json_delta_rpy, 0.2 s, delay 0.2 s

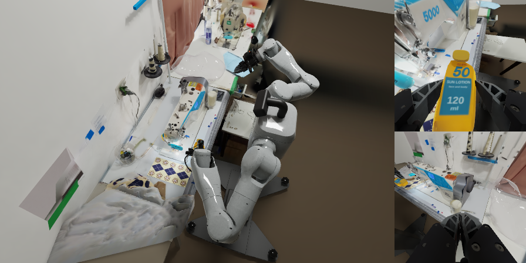R 254 -514 265, 71 39 -58, 49 -87 2, 0. L 314 46 116, 26 -62 -74, -95 -31 -8, 59. Camera 98 695 1250, 19 -55 -81, -94 -33 0

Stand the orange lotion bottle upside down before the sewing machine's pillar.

{"left": {"position": {"x": 0.1, "y": 0.3, "z": 0.6}, "rotation": {"roll": 0.0, "pitch": -0.4, "yaw": 0.0}, "grip": 0.24}}
